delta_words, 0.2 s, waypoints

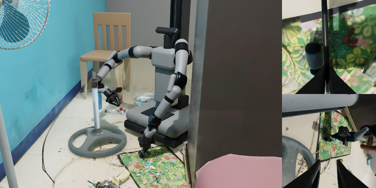R -160 748 1834, 68 59 -44, 33 -78 -53, 25. L 25 974 1581, -11 98 16, 97 8 22, 6. Camera 1021, 0 34 94, 100 0 0

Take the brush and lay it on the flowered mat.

R right 0 open 1 L right 42 down 10 near 32 tipnear 3 ccw 6 tipright 5 close 6
